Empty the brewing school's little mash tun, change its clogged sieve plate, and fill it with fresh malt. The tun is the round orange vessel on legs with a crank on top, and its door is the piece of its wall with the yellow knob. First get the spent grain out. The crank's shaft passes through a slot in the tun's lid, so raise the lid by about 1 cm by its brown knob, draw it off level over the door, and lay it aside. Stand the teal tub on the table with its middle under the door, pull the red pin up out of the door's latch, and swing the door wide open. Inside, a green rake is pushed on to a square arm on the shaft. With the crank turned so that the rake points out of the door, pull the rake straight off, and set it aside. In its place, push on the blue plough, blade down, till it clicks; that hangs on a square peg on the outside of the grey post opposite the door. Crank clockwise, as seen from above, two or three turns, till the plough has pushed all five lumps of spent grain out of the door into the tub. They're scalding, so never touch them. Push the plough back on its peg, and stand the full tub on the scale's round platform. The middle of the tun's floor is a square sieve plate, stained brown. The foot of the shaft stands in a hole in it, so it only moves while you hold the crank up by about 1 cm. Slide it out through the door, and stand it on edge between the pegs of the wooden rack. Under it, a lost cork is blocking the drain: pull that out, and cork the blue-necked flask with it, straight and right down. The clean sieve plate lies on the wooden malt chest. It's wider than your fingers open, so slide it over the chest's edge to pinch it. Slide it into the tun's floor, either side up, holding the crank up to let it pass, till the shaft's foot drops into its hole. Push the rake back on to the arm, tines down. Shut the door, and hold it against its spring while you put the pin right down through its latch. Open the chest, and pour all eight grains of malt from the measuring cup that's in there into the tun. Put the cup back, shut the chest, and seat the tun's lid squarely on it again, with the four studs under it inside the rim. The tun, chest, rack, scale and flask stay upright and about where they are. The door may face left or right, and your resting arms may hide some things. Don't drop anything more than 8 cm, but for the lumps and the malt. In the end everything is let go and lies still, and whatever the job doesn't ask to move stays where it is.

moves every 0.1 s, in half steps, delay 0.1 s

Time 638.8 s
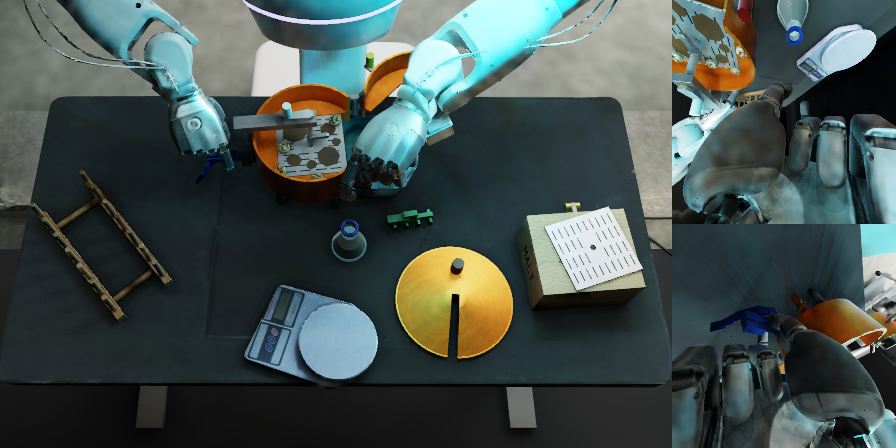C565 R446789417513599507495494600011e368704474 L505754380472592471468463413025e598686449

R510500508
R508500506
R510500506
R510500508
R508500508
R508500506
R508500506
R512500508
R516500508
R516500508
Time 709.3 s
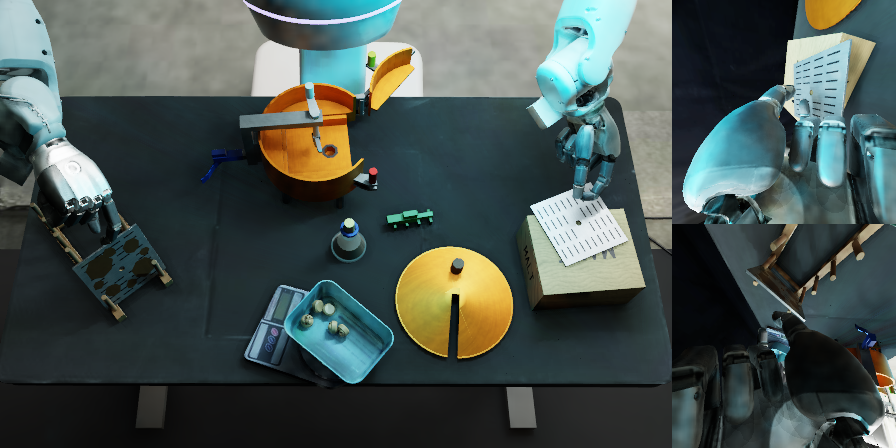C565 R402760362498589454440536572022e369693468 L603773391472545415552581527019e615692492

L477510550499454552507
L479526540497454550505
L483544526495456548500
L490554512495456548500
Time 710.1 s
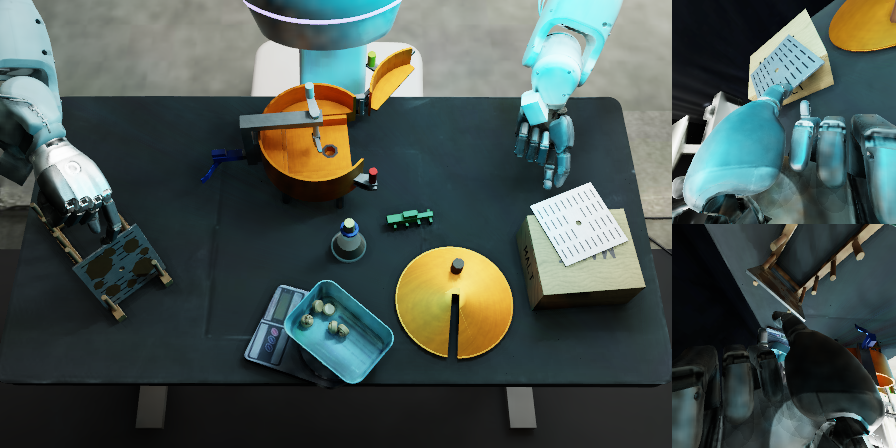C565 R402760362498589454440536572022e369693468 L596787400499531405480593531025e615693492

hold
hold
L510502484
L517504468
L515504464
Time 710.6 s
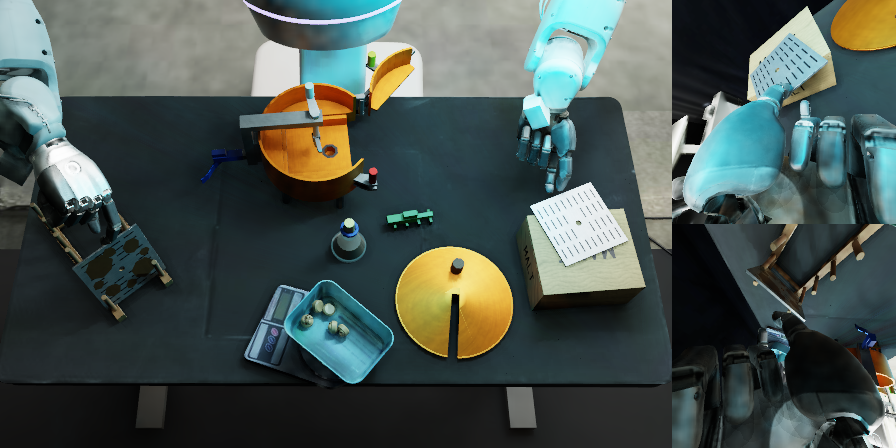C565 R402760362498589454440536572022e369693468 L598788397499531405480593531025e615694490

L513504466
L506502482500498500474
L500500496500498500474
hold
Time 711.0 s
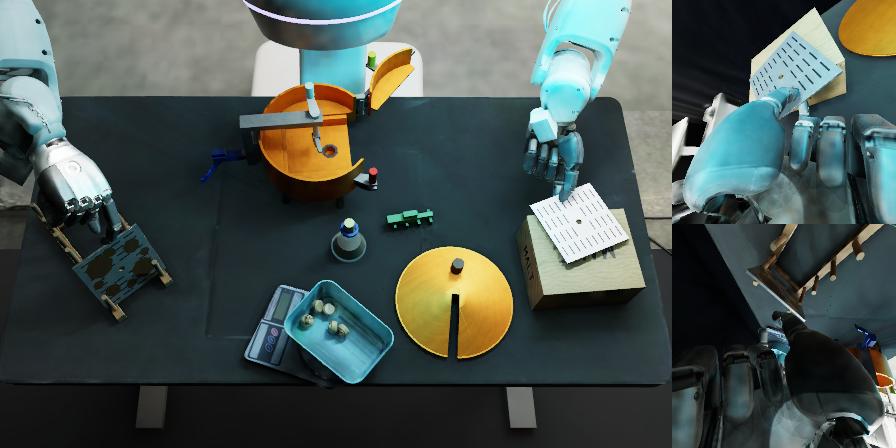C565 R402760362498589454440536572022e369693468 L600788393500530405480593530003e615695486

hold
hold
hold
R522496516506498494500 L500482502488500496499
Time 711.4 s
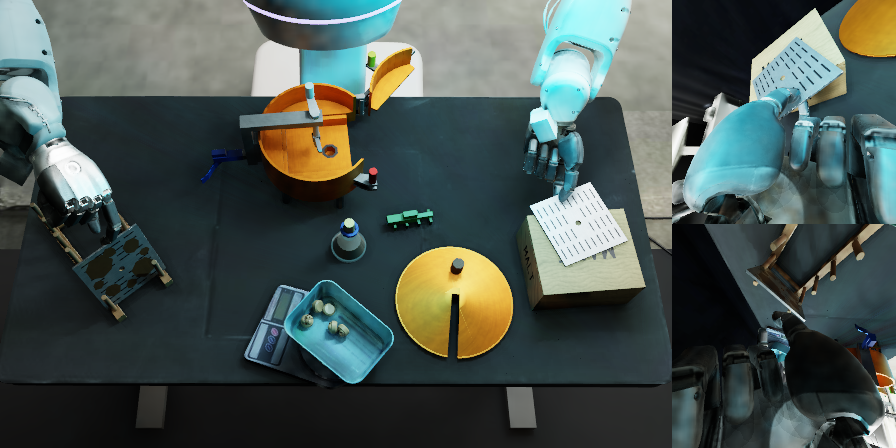C565 R402760362498589454440536572022e369693469 L600788393500530405480593530003e615694488

R543492533512496488500 L498464502476500491499
R565488551520494484500 L482462516476518491500
R583486568526494483500 L463466527480538494500
R588484574528494481505 L451482537486550496500
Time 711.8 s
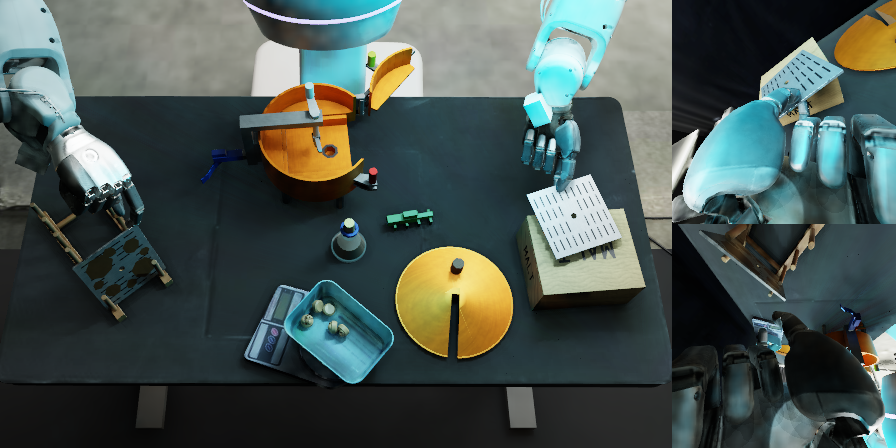C565 R417758373510594468441531574022e368693471 L596780395486514402489598515002e615692493

R590484574530492481505 L441496545492560498500
R592484574532492481500 L437502549496564498500
R592484576532492481500 L439506547496562498500
R592482576532492481500 L441508547498562498500
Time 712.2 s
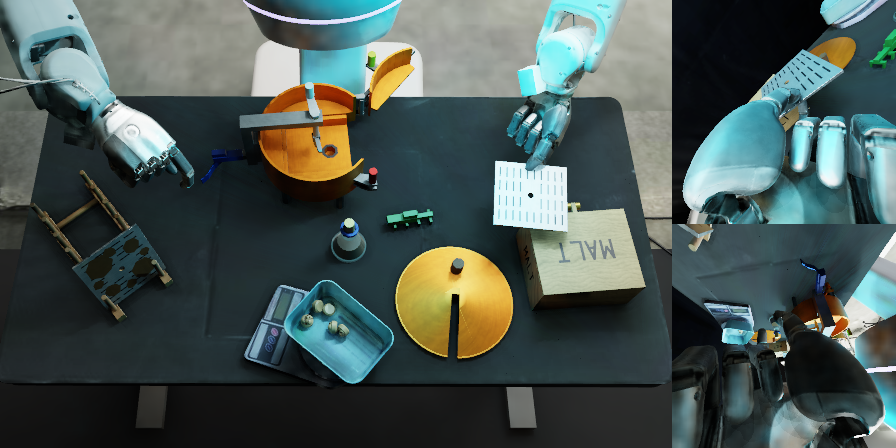C565 R437755390526596493440522577026e368692472 L581780405442510419497599514002e615690498

R592482574532492483500 L439510547498564498500
R592484574534492483506 L439512545498564500500
R594484574534492483506 L437514545500562498500
R594486576534490483500 L437514545502562496500
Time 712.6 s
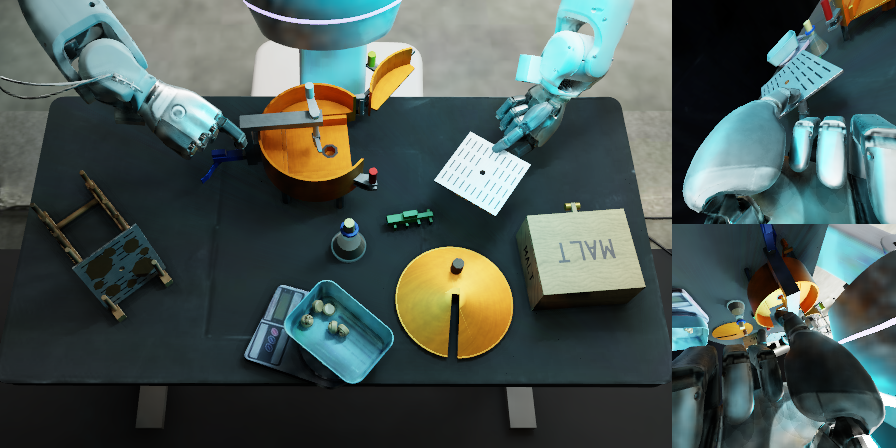C565 R459751407539590520438510578031e369692467 L567783416411510456506599513002e615692495

R592486576536490483500 L439512543502564498500
R588490572534490485500 L441510539504562498500
R585494568532490487500 L443508537504560496500
R563498549522494490500 L457506527502544496500
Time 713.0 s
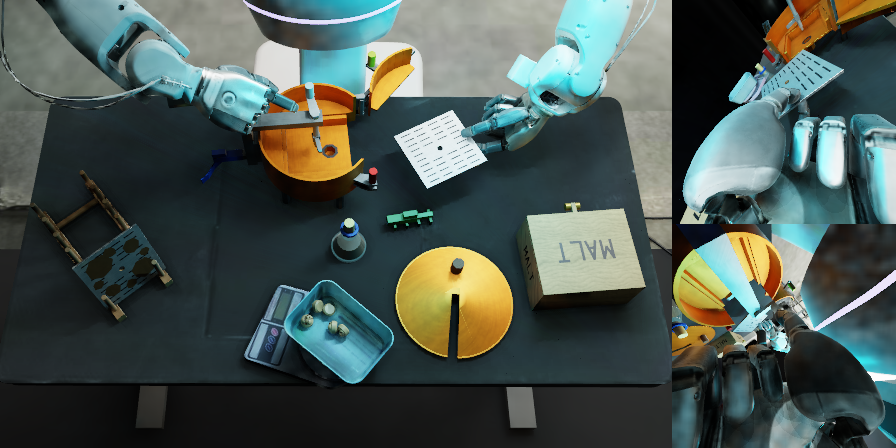C565 R478749423547576546432497574031e373692459 L554785425401513504514598511002e615695487

R541502535514496494500 L470504517502530498500
R522502516508498496500 L486502508502516498500
R506500502
hold
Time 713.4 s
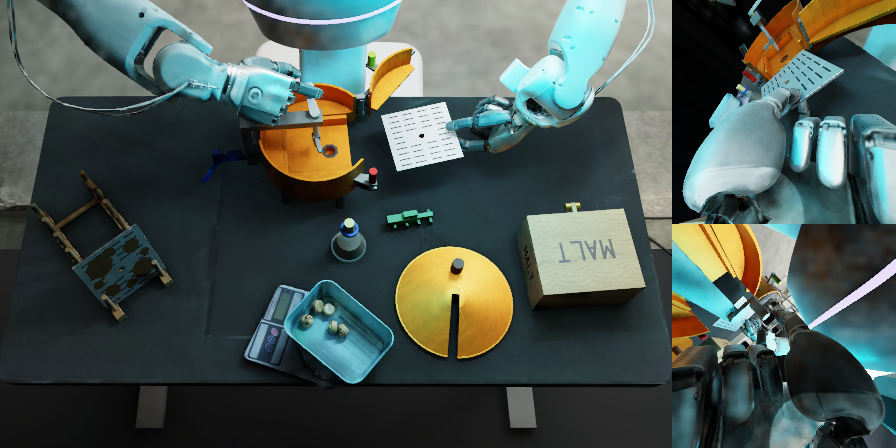C565 R484749428548571551431494572031e376693454 L550786428403514517516598510002e614697482

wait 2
R504514506
R510530510
R510534510
R508532510
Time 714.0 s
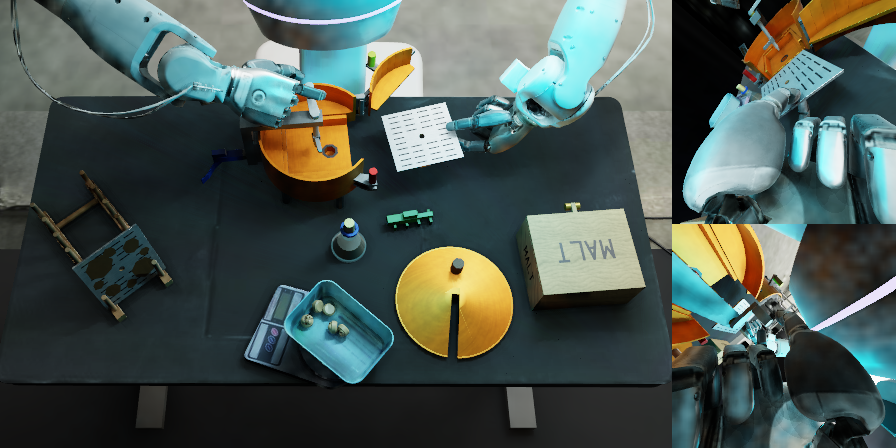C565 R485754430548571551431495572031e376694453 L550786428403515517516598510002e614697482

R504518506500502502476
R500504500500502502476
R500500498500500500494
hold
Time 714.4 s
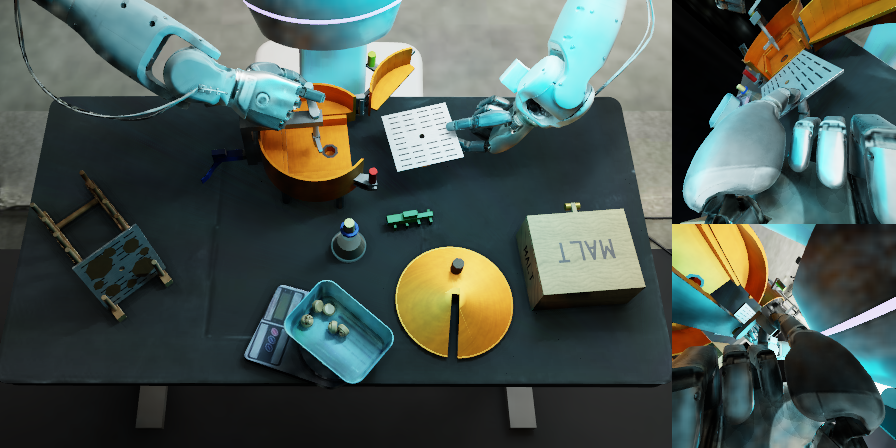C565 R486756430548571551431494572013e377695452 L550786428403515517516598510002e614697482

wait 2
R502500498
R502500500
R502488500
R502476498
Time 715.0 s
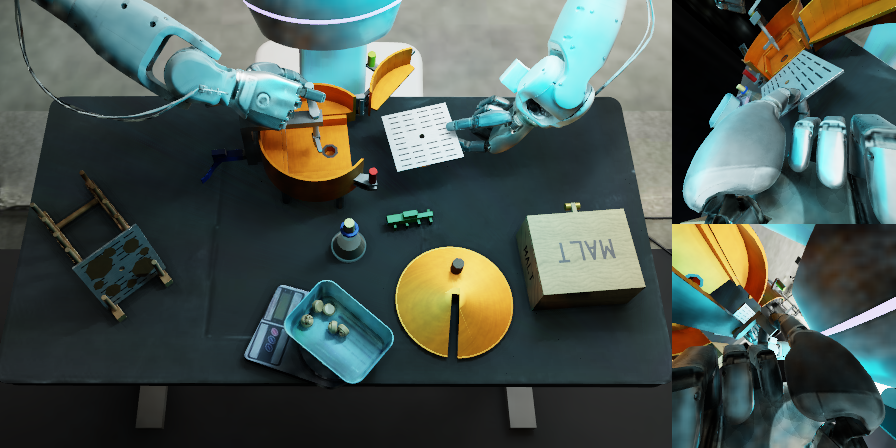C565 R486755431548571551431494572013e377695452 L550786428403515517517598510002e614697482

R500484500
hold
hold
hold
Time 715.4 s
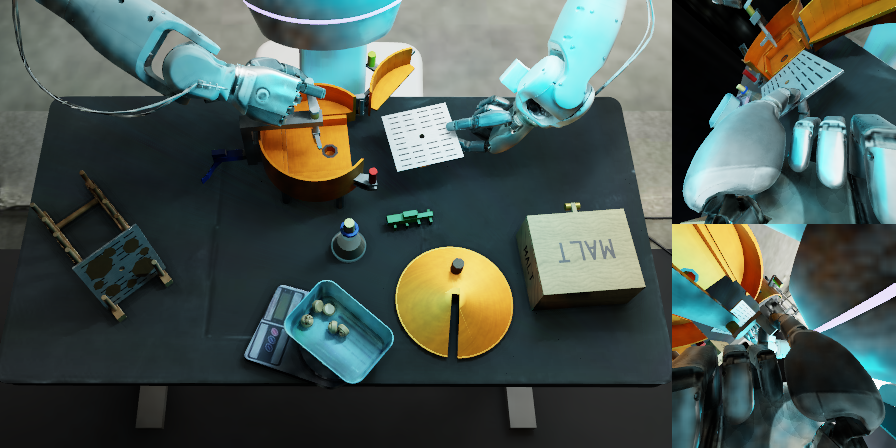C565 R486753431548571551431494572013e377694453 L550786428403515517517598510002e613698481

L484502498502506504500
L468504495504514510500
L462506495504516510500
L462506495504516510500
L462504497504508506500
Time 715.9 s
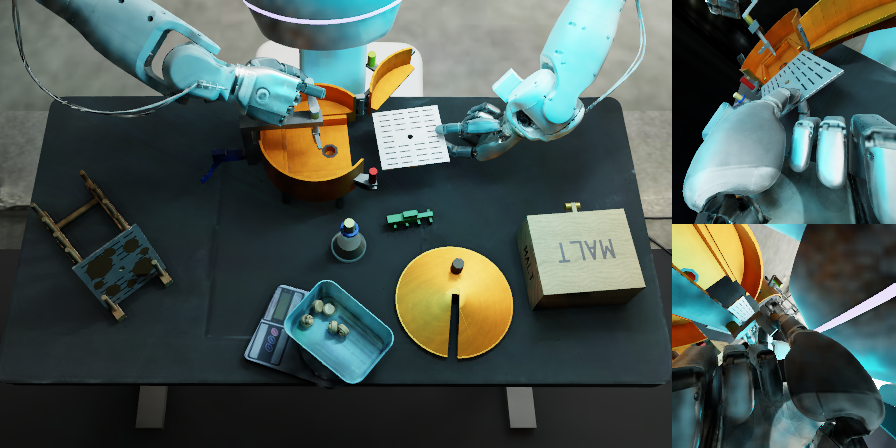C565 R486753431548571551431494572013e377694453 L543787426404507528511599511002e611700474

L464502499e491494472
L464500499e491490472
L464498495
L466500497
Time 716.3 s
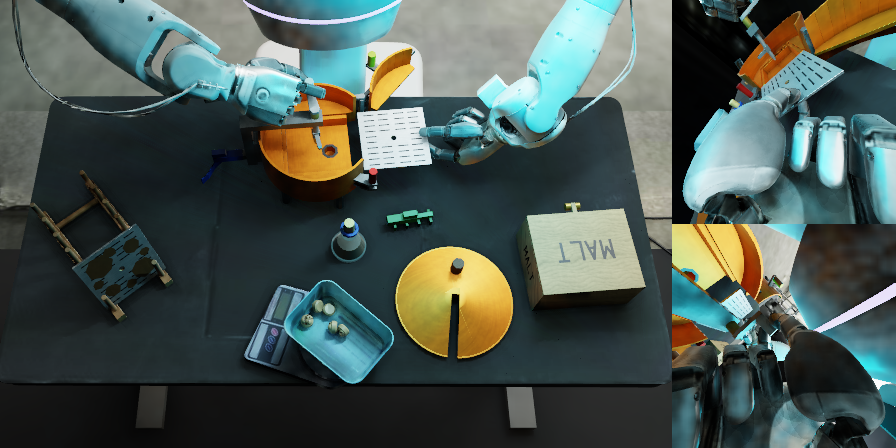C565 R486753431548571551431494572013e377694453 L535787426404507528511599512002e609700469

L466500497
L480498500
L494498502e496490490
Le498490490
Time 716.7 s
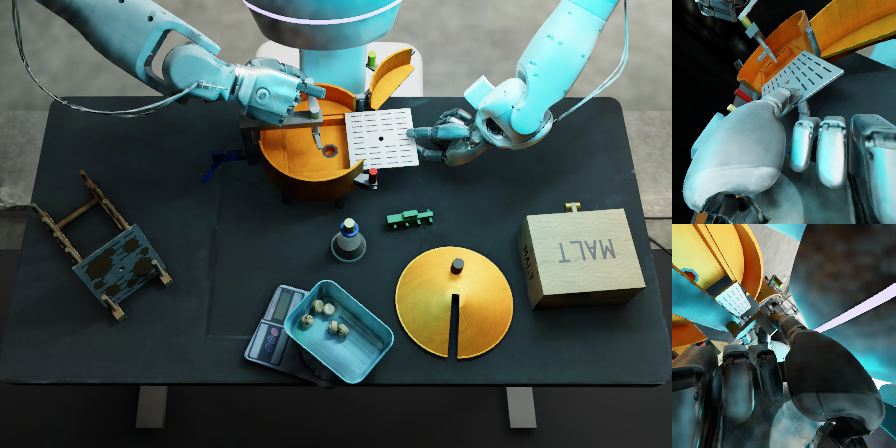C565 R486753431548571551431494572013e377694453 L531788425404507528511599512002e608701467

hold
hold
hold
hold
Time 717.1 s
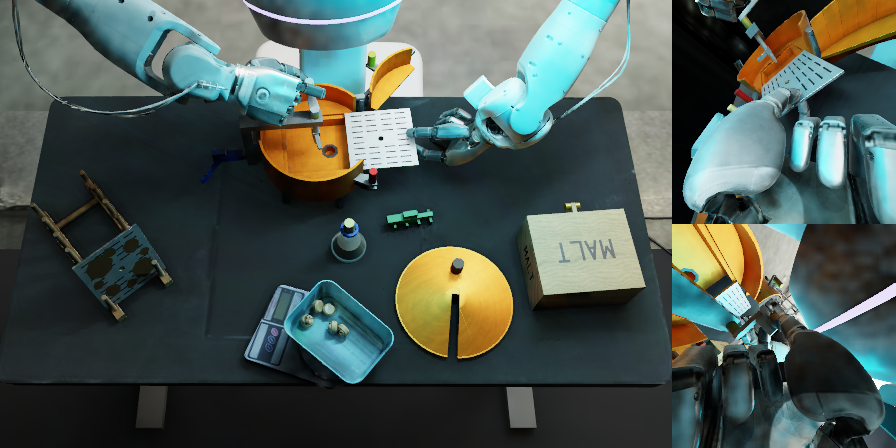C565 R486753431548571551431494572013e377694453 L531787425404507528510599512002e608700466

hold
hold
L480502498500500498500
L458502495502500496500
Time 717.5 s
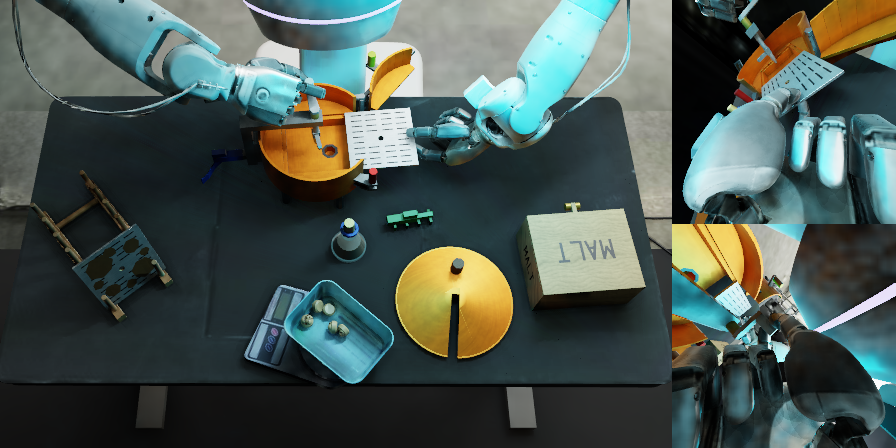C565 R486753431548571551431494572013e377694453 L529788425404507528511599512002e608700464

L448502493502498492500
L446502495502496488500
L446502495502494482500e477478455
L446500495502492478500e471470447
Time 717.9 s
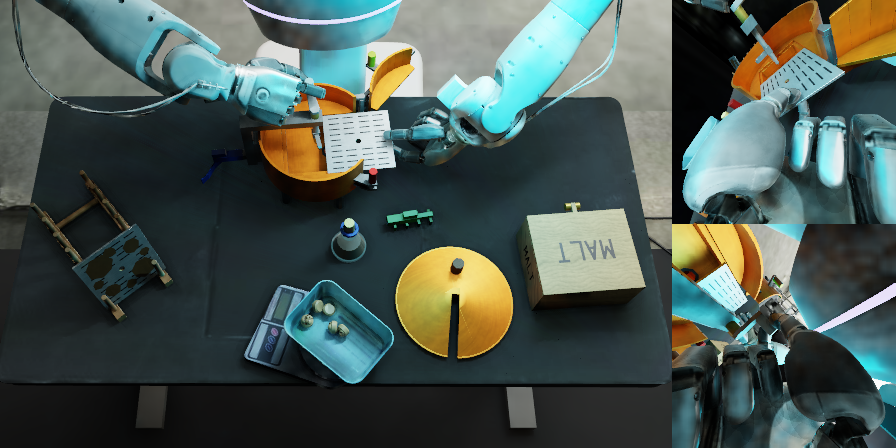C565 R486753431548571551431494572013e377694453 L517788424404515525519597515002e604699458

L450498493503494476500
L456500495503494474500
L464500497503494476500
L470500497504494480500e461468453
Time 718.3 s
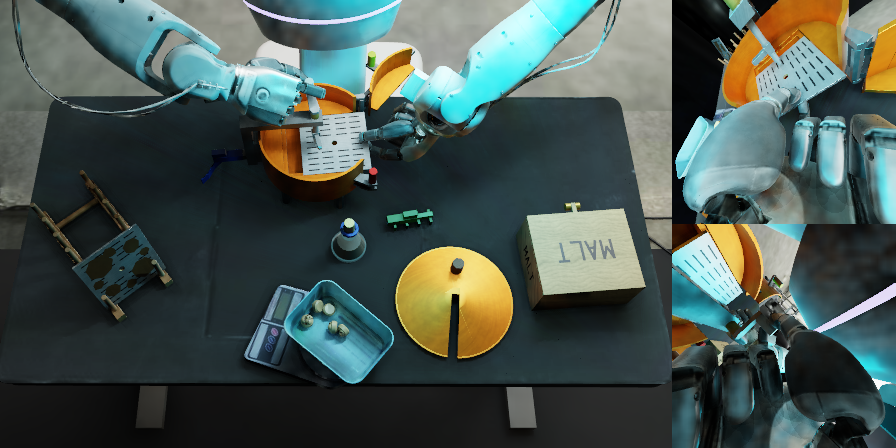C565 R486753431548571551431494572013e377694453 L508787423408532521536592518002e598695449

L476500497504496482500e457462453
L480500496500498484500
L482502498502498486500
L484502500502498488500e463474469
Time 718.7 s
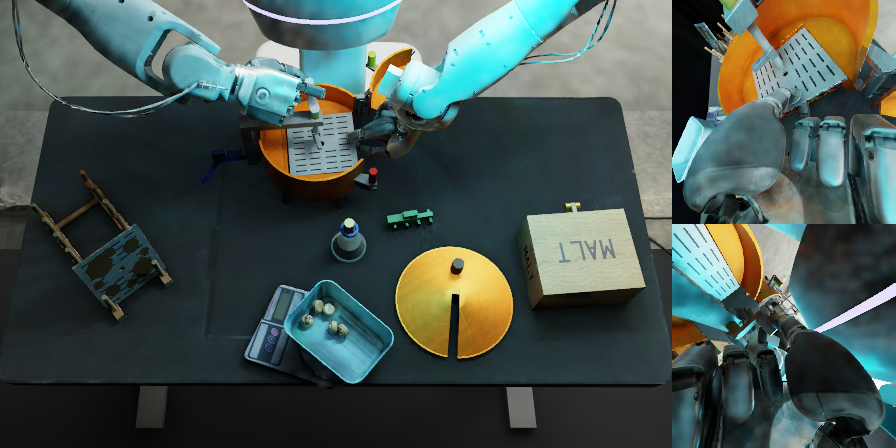C565 R486753431548571551431494572013e377694453 L503787423411542519545586522002e591690442

L492502500502498492500e472476479
hold
hold
hold
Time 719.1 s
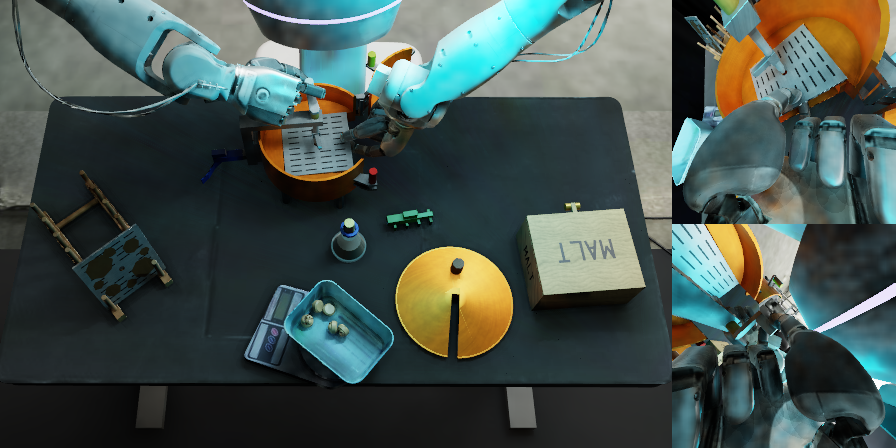C565 R486753431548571551431494572013e377694453 L502787423412544519548585522002e587688439

hold
R500512498
R500524498
R500516500
R500504500
hold
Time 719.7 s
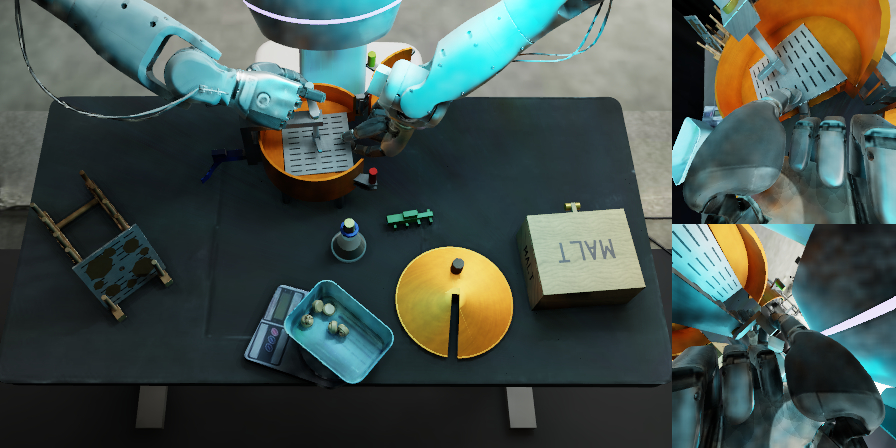C565 R486756431548571552431494572013e377695452 L502787423412544519548585523002e587688439

hold
L500500500500500500514
L500500500500500500510
hold
hold
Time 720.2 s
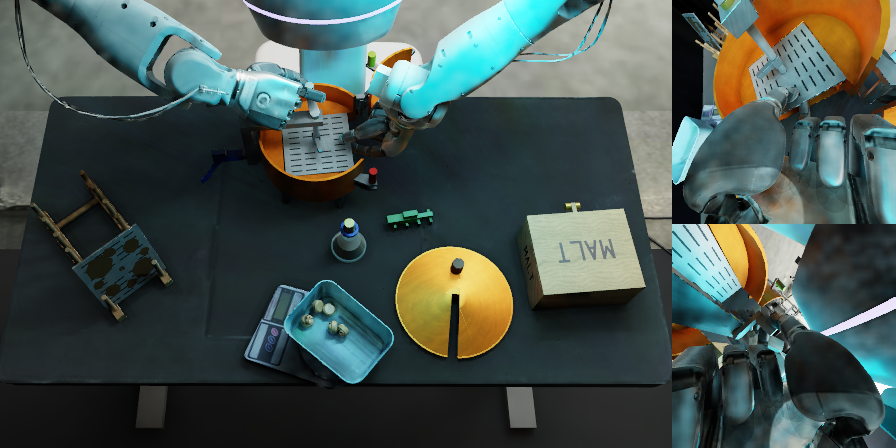C565 R486756431548571552431494572013e377695452 L502788423413545519548584523009e588687440

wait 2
L528498501
L556498503
L552502489476508503500
L539504473454516505500e512472514
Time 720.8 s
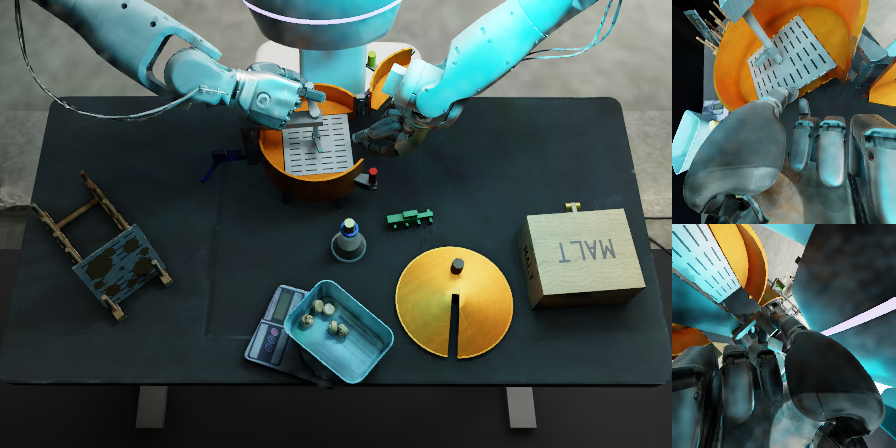C565 R486756431548571552431494572013e377695452 L511788421413545518548587514009e592685443

R486500492 L539504465444522505508e510476512
R470500485 L541504457434526505508
R469500475 L541506457434524505508
R475500469 L541506459434524501505
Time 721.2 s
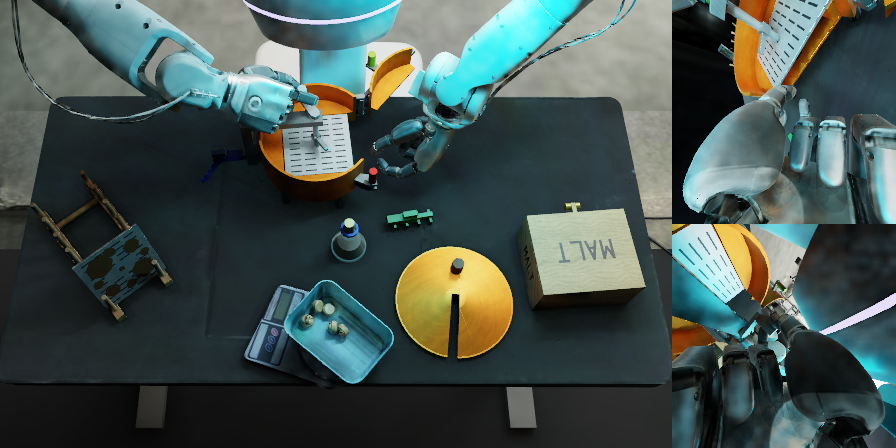C565 R481756427548571552431494572013e376695453 L519788412414549511543583463017e596684447

R485500466 L541504455434526499506
R493500466 L541504455434526499505
R498500484 L541506455434526495507
L541508455434526493505
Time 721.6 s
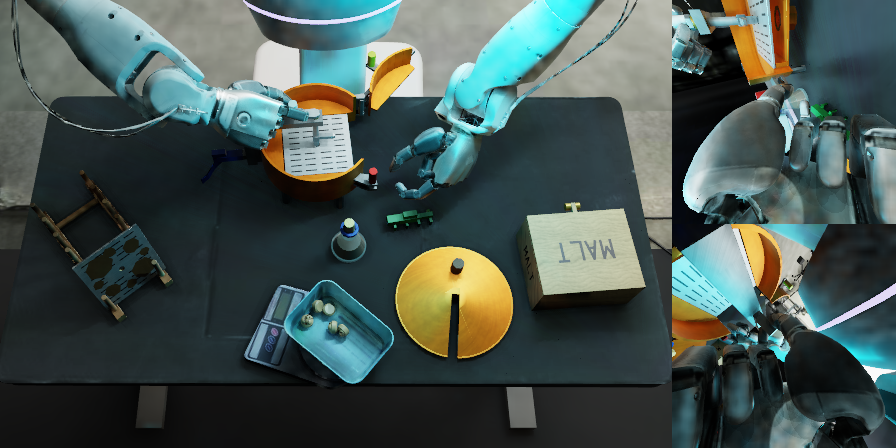C565 R479756421548571551432495573013e377694453 L528788401416554501532550420025e598689449

L537510455436526493500
L535516459440524493500e506560512
L525516471456518493500e510556518
L518516480470512495500
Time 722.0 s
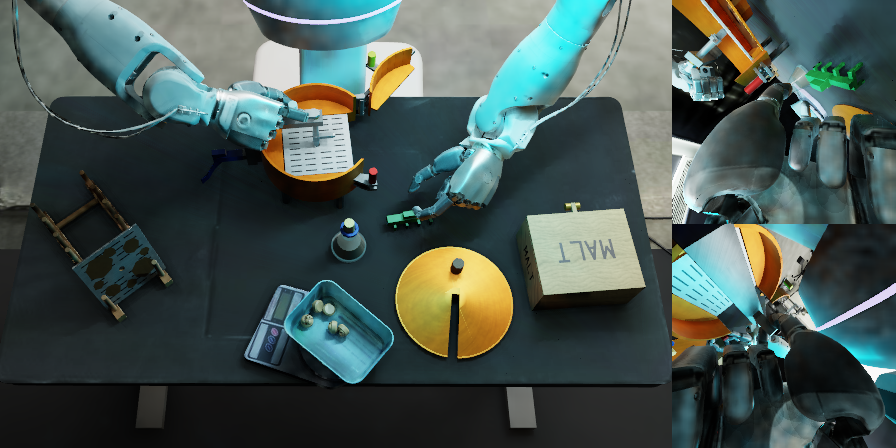C565 R479756421548571551432494573013e377694452 L535790392419557491517509402026e598697450

L506508490484506498500
hold
hold
hold
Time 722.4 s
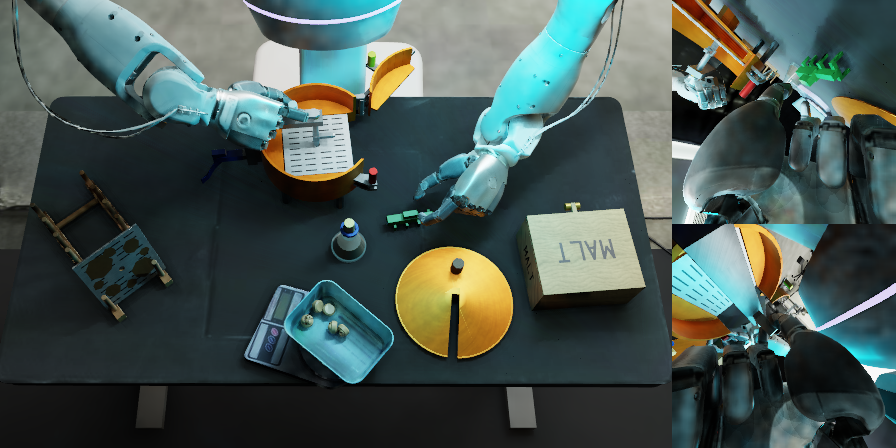C565 R479756421548571551432494573013e377694452 L536791391419557489515502401026e598702450

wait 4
L494516498
L486534496
L484538498502502502500
L486536500e496544510
L492518500500500500472e506530518
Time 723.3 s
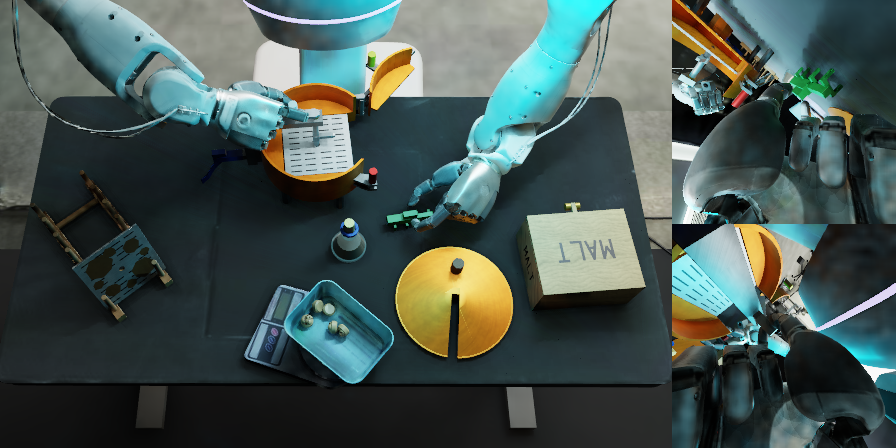C565 R479756421548571551432494573013e377694452 L532798390418557491513503401026e596707449

L502506500500498500472
L502500500500500500492
L502500500500500500492
L502500500500500500492
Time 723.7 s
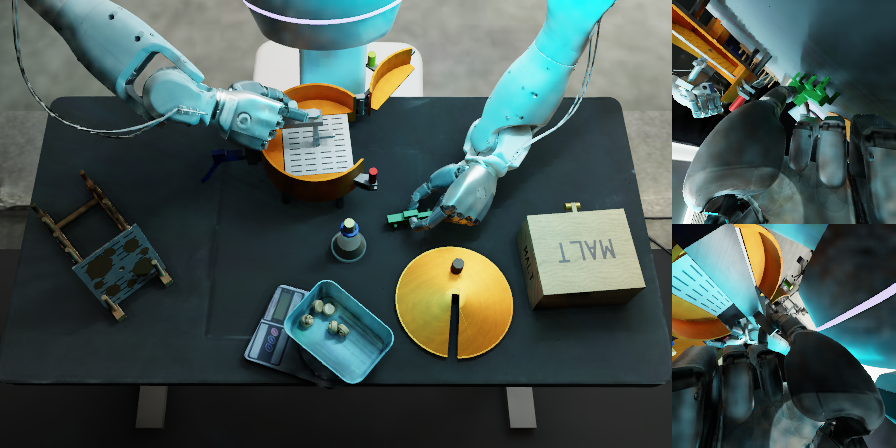C565 R479756421548571551432494573013e377694452 L533799390418557490514503401011e597708451

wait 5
L500480498
L500460498
L501456526500502498492
L503458554500504496492e545468553
L498452578500506496492e552468571
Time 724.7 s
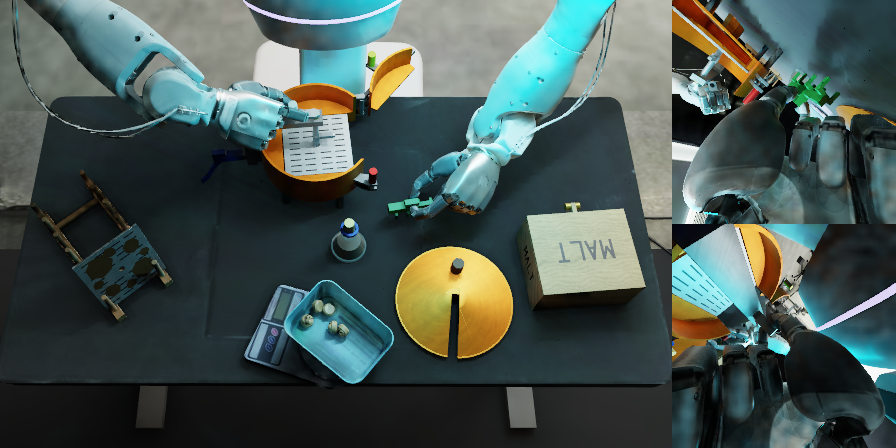C565 R479756421548571551432494573013e377694452 L532790396419558492511502401011e602702456

L494446598500506496492
L468444589498504500492
L444446581498504504492
L439456565
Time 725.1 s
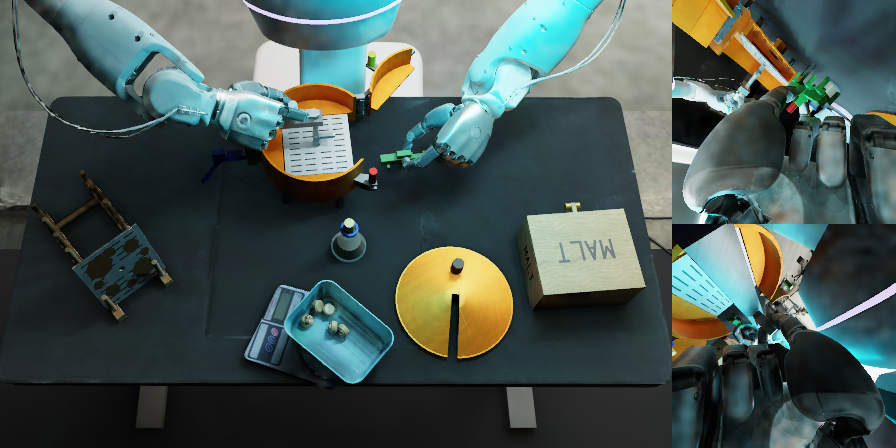C565 R479756421548571551432494573013e377694452 L525779417419558496506502400011e609697467

L443466547498502502492
L451486523e496516494
L458502501e490524484
L464508499
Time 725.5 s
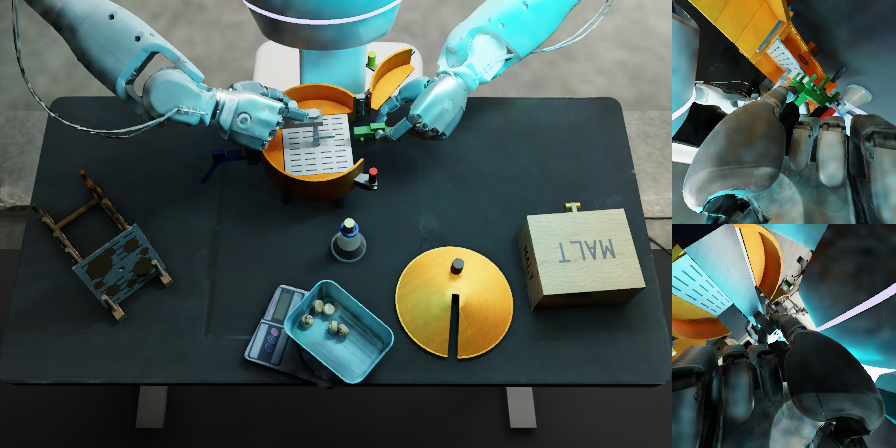C565 R479756421548571551432494573013e377694452 L514775422419558496506501400011e609697467

L468506499
L484504500
L496502500e502508506
Le504506508
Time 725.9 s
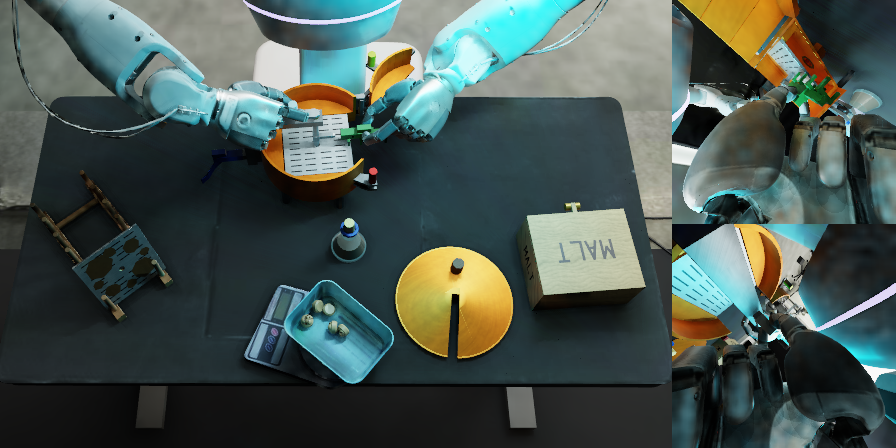C565 R479756421548571551432494573013e377694452 L510776422418558496505501400011e607699463

hold
hold
hold
hold
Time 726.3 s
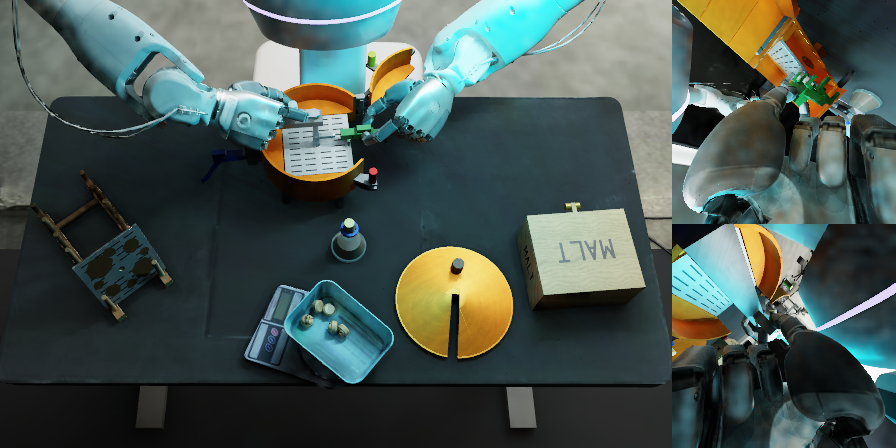C565 R479756421548571551432494573013e377694452 L510776422418558496505501400011e607700464

hold
L498500498
L494500498500500502492
L492500500500500504492
L494500500e504516514
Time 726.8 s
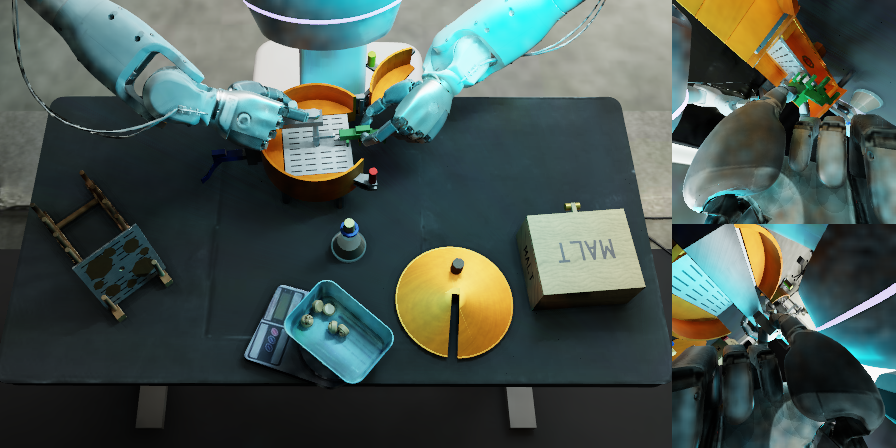C565 R479756421548571551432494573013e377694452 L509776422418557496506501400011e607701464

L494500498e506516516
L496502500
L494500500
L492498500
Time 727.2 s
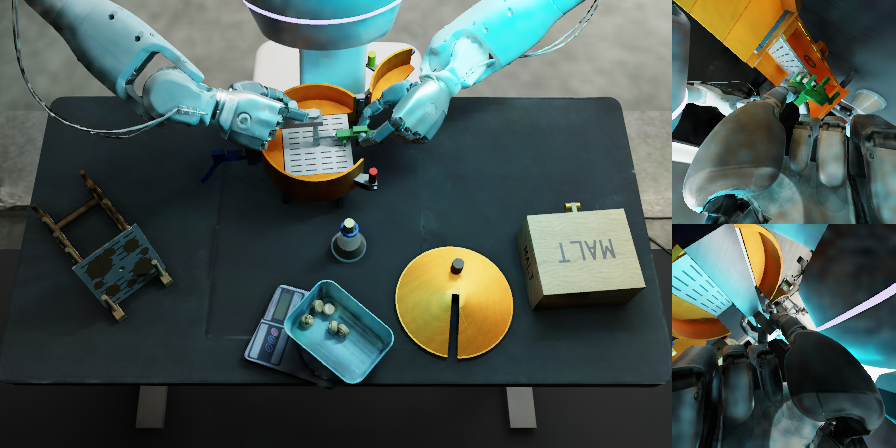C565 R479756421548571551432494573013e377694452 L508776422417556496506501400011e607703466

L492498500
L492498500e502516512
L492500500e504518514
L494502500
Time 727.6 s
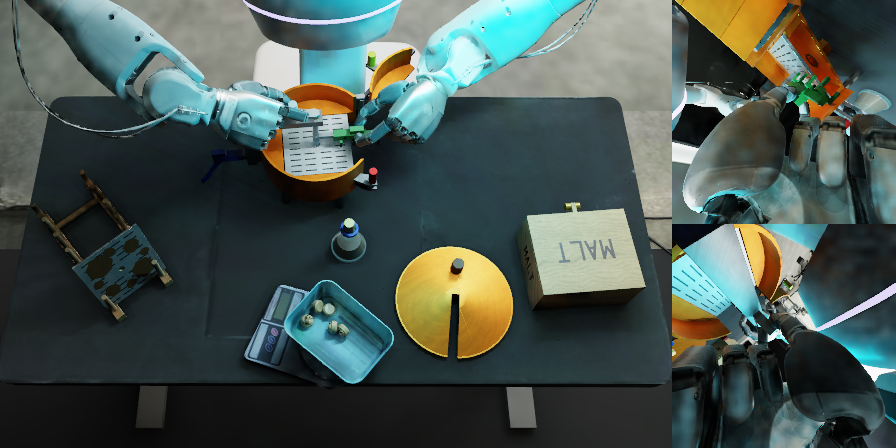C565 R479756421548571551431494573013e377694452 L507776421417556496506501400011e607705466

L492500500
L492500500
L494500500
L494500500e502512510
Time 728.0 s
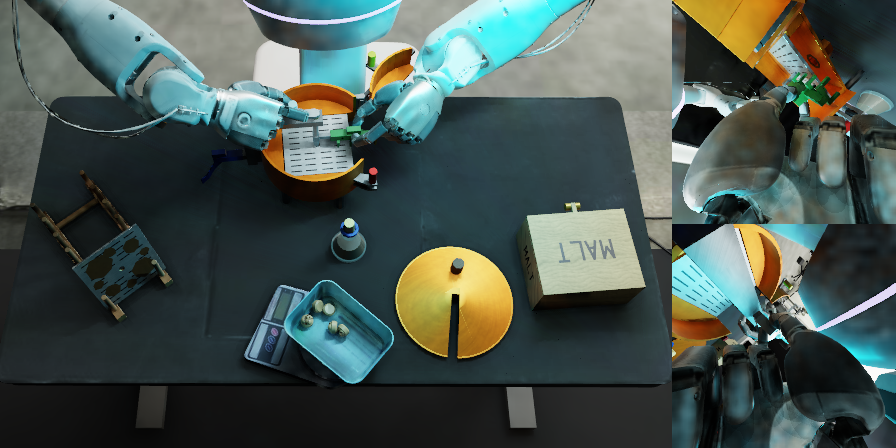C565 R479756421548571551431494573013e377694452 L505776421417556496506501400011e607706466

L494500500e502514514
L496500500
L494500500
L492500500
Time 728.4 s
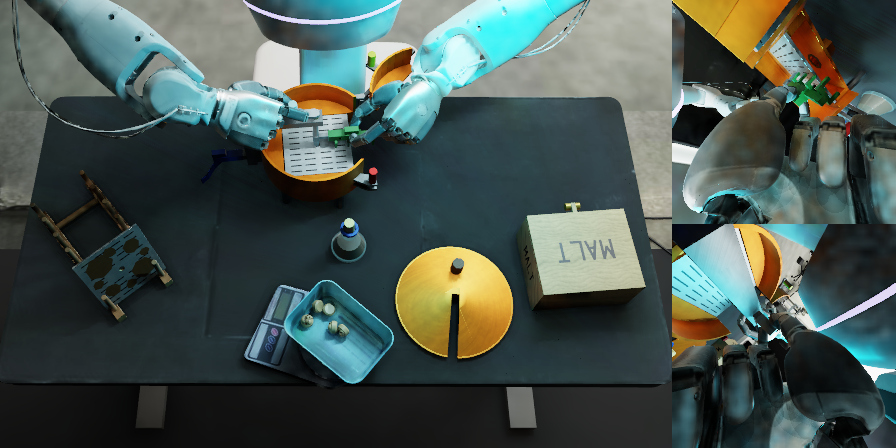C565 R479756421548571551431494573013e377694452 L504776421417556496506501400011e607707467

L492500500
L494498500
L494498500e500514510
L494500500e502514512
